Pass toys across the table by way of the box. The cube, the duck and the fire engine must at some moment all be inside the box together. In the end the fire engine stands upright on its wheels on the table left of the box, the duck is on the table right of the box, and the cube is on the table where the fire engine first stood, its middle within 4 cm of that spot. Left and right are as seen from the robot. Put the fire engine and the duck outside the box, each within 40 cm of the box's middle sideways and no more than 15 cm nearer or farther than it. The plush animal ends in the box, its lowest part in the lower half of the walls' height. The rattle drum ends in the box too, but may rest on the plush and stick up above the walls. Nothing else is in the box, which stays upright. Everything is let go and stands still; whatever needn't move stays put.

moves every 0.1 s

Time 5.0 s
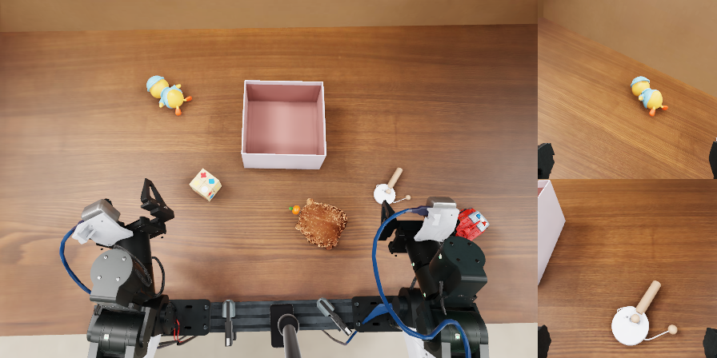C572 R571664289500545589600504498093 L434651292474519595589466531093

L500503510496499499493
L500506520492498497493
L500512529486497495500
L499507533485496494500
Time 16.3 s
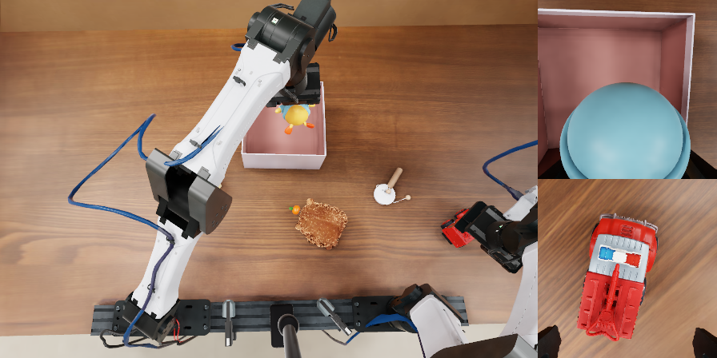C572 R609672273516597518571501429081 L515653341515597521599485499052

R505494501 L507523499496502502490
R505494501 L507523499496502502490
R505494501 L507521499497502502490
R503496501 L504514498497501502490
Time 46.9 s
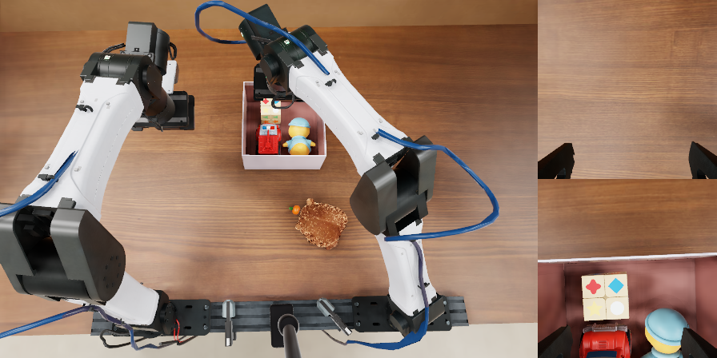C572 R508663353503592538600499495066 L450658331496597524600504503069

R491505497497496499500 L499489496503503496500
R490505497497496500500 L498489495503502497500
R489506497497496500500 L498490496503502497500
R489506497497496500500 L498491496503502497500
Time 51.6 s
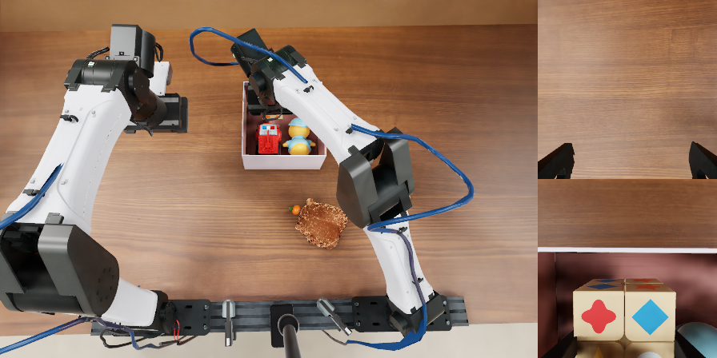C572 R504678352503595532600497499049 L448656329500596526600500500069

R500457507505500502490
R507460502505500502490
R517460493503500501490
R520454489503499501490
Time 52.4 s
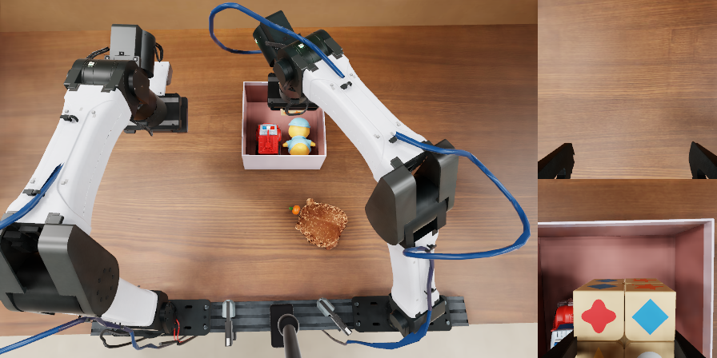C572 R515663346504595532600497496049 L448656329500596526600500500069

R532465479504496502490
R531468478504496502490
R532470478505496503490
R531472478505496503490
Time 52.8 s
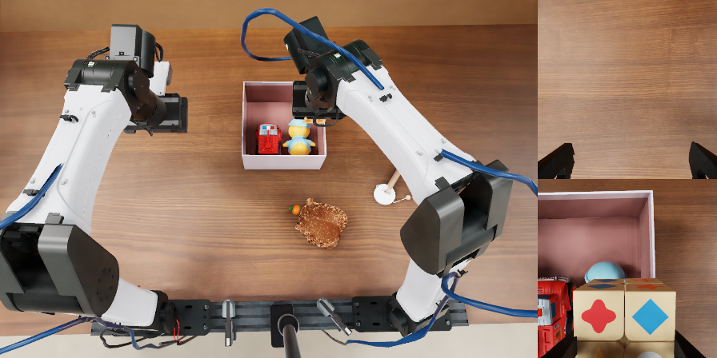C572 R528658338504595532600497496049 L448656329500596526600500500069

R531475476504496502490
R531477476504496502490
R531480477504495502490
R531481477504495502490
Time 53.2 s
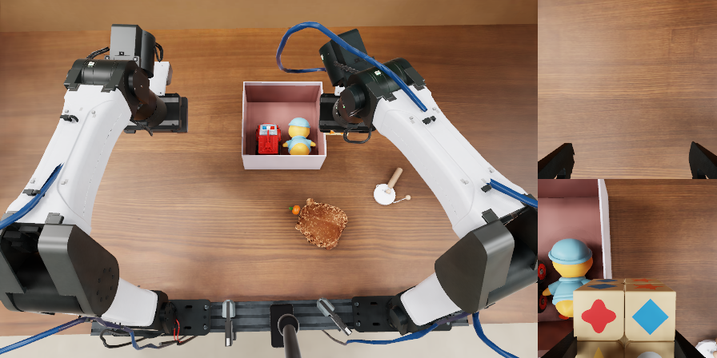C572 R540656330504595532600498495049 L448656329500596526600500500069

R531482477504495502490
R530484477504495501490
R530485477504495501490
R530486477504495501490
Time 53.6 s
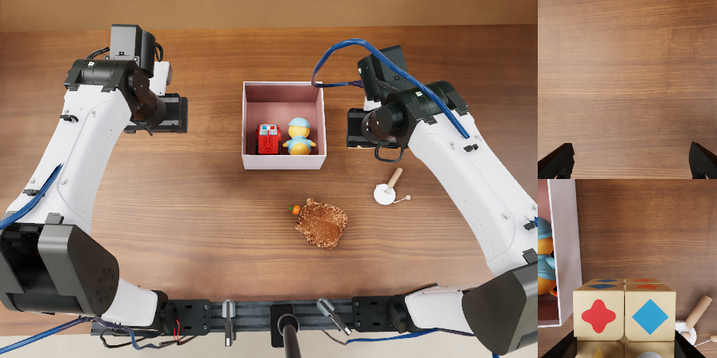C572 R552656321504595532600498494049 L448656329500596526600500500069

R530487478504494501490
R530488478505494501490
R529489478505494501490
R529490478504494501490
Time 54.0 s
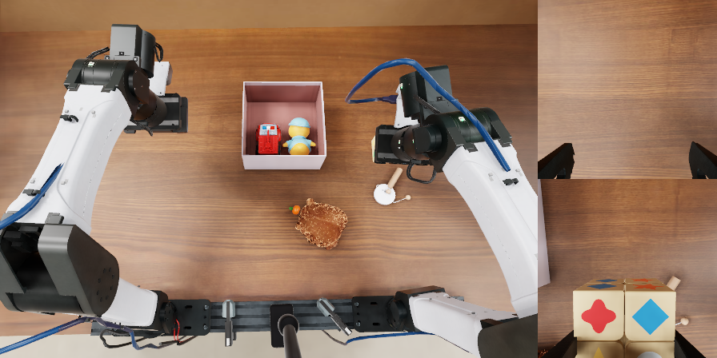C572 R564656313504594533600498493049 L448656329500596526600500500069

R529491478504493501490
R528492478504493501490
R528494477504493501490
R527494478504492501490
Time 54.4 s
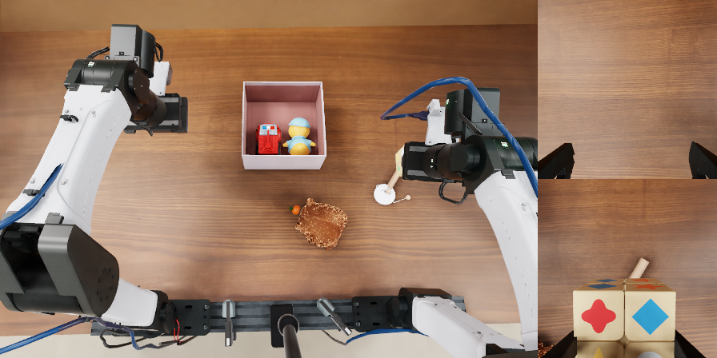C572 R576656306504594533600499492049 L448656329500596526600500500069

R527496478503492501490 L513502501
R526497478503491500490 L526504501
R525498477503491500490 L538506500
R525499476503491500490 L545508500
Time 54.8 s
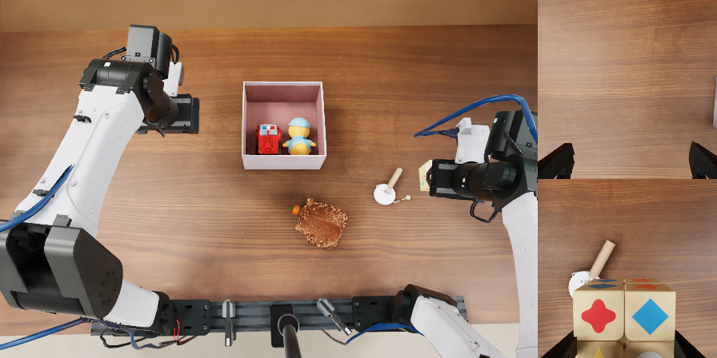C572 R588658298503594534600500491049 L456656329501596527600499499069

R524501477503491500490 L545510501
R523502478503490500490 L543512502
R522505479503490500490 L543511503499498501500
R523505480503490500490 L544508505
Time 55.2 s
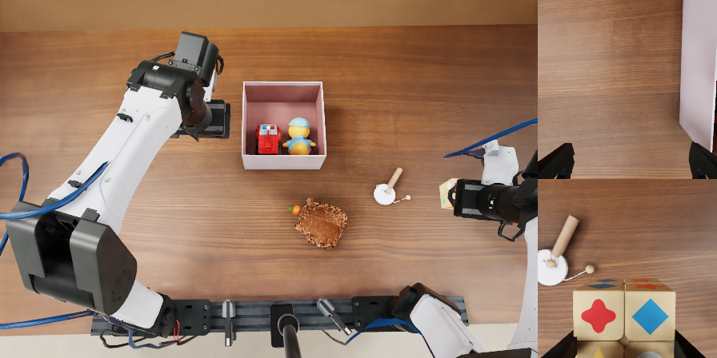C572 R599662289503595532599501490049 L470660328501597524600500497069

R522508481504490500490 L545505506502498501500
R522510484504490499490 L545505505502497501500
R520517486504489500490 L544506505502497501500
R518518489504490499490 L542506504501497501500
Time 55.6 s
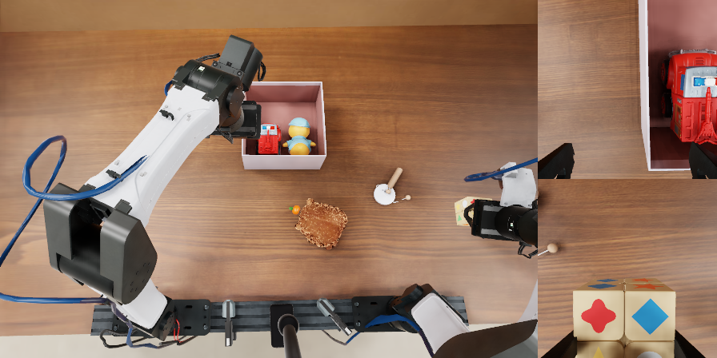C572 R608668282502594533600501491049 L484661328501597525600500497069

R509512494504490499490 L530505504501497501500
R504507498504491499490 L524504503
R503505501505492499490 L522504503
R501503502504494500490 L518503502
